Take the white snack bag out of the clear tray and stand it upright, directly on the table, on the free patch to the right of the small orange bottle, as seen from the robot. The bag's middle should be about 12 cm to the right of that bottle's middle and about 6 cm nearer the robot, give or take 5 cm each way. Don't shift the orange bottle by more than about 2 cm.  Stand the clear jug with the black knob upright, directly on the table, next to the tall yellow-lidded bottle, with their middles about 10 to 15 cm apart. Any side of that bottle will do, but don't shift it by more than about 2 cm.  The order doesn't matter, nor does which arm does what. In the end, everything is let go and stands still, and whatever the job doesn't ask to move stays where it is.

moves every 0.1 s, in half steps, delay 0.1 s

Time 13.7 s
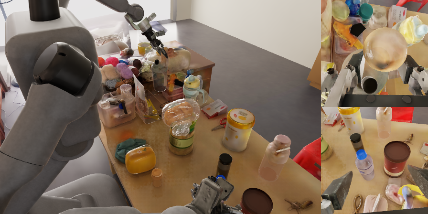C536 R546646343551561561577499436089e418607295 L508639567557582495537469413044e398528534

L506476501
L504492500
L504492500
L506490501
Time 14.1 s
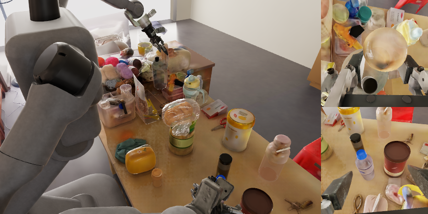C536 R546646343551561561577499436089e418607295 L508635567557582495537468413044e398525533

L506490501
L506490501
L506490501
L506492501
L504494500
L504496500
L504496502
L502496501
L502498501
hold
L525498490
L546498477502498501490
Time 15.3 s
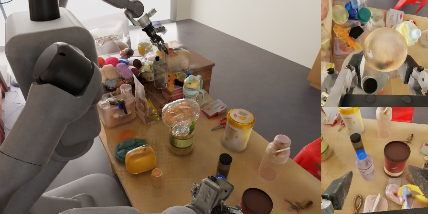C536 R546646343551561561577499436089e418607295 L509634567558581495538468413044e399525533

L564498468
L565500464501498498490
L564504466
L564502466500498500490e564488486
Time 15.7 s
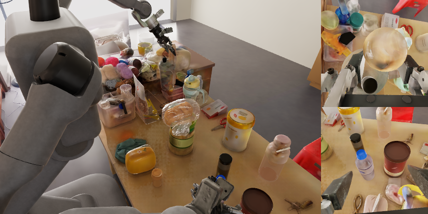C536 R546646343551561561577499436089e418607295 L521634561558581497539468414044e408524532

L553522472e563496488
L541542484
L512568497
L504572500
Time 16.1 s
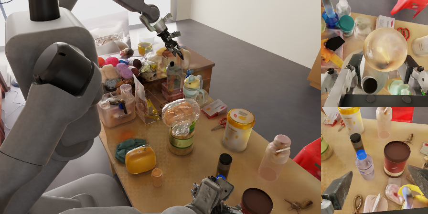C536 R546646343551561561577499436089e418607295 L530639556558581497540468414044e419525530

L499574502
L500572500
L502546501
L501536503
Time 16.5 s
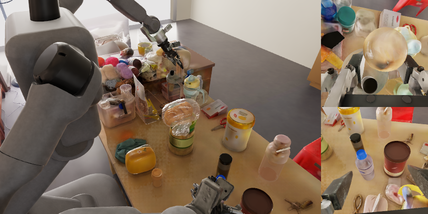C536 R546646343551561561577499436089e418607295 L530653555558582497540468414044e424532532

L505534503
L503538499
L500532500e504526506
L503516504e497516505
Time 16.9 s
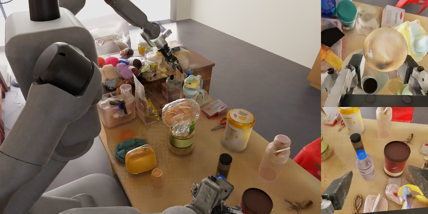C536 R546646343551561561577499436089e418607295 L530660555558582497540468414044e426536532

L503512504
L500514504
L501516503
L502514501
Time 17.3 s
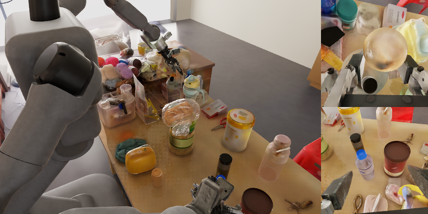C536 R546646343551561561577499436089e418607295 L530663556558582497540468414044e426538533

L504512500
L502512501
L502514501
L502508501
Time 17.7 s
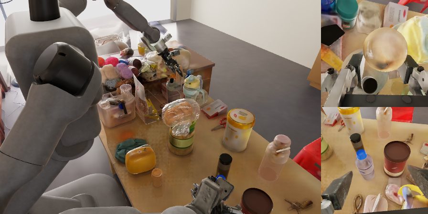C536 R546646343551561561577499436089e418607295 L530665556558582497540468414044e427540533

L503504499
L504500500
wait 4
L502502501
hold
L500502500500498500527
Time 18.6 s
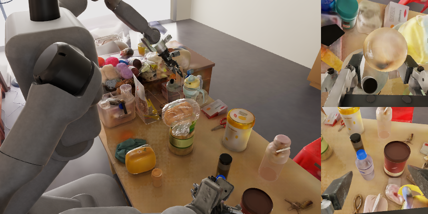C536 R546646343551561561577499436089e418607295 L531666556558581497540468414044e428541533

L500502500500498500527
L501502498500500500525
L496504498499500502510
L495504497
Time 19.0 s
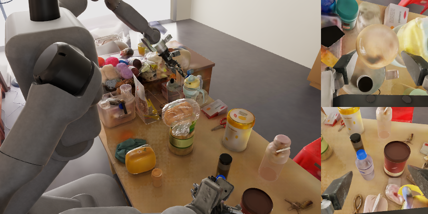C536 R546646343551561561577499436089e418607295 L531666556559581498540468414069e428541533

L494506499
L494506499
L494506499
L481486498
L468468498
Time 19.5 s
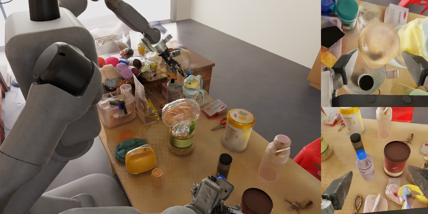C536 R546646343551561561577499436089e418607295 L531665556558581497540468414070e427540533

L457448502
L453444500
L446448497503510499500
L439456493504520497500
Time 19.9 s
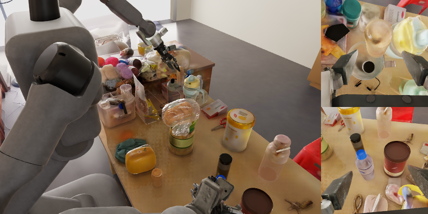C536 R546646343551561561577499436089e418607295 L524655556558581497539469413070e418533534

L435478492505528498500
L439492493506534496500
L443500493507536494496e453508507
L444504498509536495500e456512508
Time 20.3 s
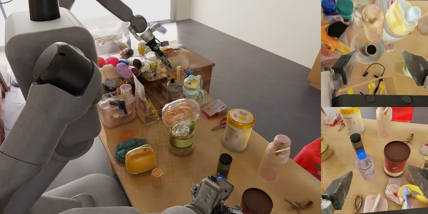C536 R546646343551561561577499436089e418607295 L513651554559580487517472406070e407530534

L448504498507536494495
L453502498507536494500
L448506502509536495500
L447506500509536495500
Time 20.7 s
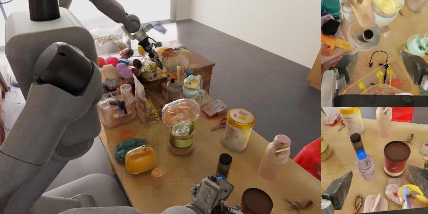C536 R546646343551561561577499436089e418607295 L503651552557578475489478403065e402531535

L446506501509536495500
L446504501509536495500
L448504502509536495494
L449504500509536495494e480512504
